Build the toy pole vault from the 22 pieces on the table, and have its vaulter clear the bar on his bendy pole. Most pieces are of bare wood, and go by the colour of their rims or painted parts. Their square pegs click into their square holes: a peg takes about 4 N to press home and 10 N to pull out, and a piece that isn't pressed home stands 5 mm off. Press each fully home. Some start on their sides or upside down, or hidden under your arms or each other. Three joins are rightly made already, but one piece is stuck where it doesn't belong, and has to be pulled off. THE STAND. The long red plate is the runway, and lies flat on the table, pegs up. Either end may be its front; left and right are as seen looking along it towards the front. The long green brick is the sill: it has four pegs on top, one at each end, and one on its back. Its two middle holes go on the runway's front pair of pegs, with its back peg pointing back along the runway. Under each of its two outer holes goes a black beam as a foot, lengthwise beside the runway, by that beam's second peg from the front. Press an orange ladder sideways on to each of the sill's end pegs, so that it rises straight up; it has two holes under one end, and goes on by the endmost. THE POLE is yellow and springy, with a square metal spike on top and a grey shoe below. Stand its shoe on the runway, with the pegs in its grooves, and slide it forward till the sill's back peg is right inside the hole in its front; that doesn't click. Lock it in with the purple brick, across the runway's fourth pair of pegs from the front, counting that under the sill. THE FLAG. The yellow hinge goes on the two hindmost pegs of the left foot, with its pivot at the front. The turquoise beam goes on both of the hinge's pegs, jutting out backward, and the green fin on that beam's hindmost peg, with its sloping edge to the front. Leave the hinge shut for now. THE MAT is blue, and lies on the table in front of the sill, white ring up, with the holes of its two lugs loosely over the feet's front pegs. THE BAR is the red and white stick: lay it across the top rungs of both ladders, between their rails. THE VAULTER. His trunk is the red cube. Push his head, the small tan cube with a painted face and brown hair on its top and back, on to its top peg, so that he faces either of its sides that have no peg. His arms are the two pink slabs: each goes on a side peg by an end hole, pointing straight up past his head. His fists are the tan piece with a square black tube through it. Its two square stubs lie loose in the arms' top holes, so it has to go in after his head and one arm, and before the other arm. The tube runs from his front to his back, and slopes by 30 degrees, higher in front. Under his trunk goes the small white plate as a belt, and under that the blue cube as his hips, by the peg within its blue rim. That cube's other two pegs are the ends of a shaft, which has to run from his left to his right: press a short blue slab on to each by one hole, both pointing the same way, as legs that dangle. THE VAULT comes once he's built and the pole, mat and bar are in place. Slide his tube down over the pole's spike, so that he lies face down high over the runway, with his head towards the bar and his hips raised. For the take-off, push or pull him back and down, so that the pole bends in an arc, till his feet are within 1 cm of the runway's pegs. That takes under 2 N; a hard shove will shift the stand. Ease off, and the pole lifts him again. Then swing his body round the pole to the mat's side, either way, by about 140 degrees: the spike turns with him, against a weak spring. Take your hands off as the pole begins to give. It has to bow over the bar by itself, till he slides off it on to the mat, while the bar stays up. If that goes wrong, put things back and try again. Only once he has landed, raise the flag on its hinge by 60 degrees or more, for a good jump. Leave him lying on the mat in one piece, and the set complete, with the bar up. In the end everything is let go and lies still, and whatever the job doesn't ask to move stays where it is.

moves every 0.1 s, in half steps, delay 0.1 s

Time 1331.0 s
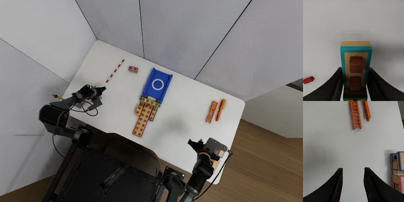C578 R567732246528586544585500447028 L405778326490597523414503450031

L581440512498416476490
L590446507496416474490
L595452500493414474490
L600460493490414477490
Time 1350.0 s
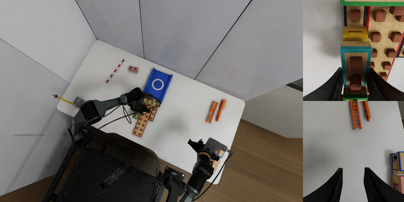C578 R567732246528586544585500447028 L478772291492597476593498463031

L500508500
L500504500
hold
hold
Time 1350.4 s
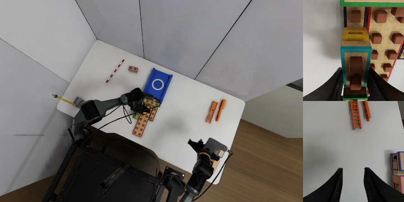C578 R567732246528586544585500447028 L478773291492597476593498463031

L496514498500500503490
L492526497500500506490
L486536496497500508490
L479546491496500511490
L479546491496500511490
L478546493496500511490
L478542493495500512490
L479538491496500511490
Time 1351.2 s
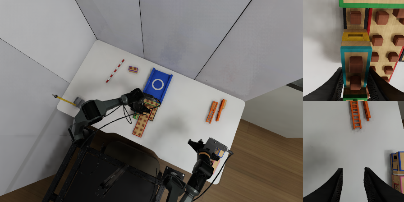C578 R567732246528586544585500447028 L478775291492597476593499463031

L485524495497500508490
L492512497498500504490
L496504498500500503490
L500496500500500500490
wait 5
L500500500
L500500500500500500515
L500500500500500500515
L500500500500500500512
hold
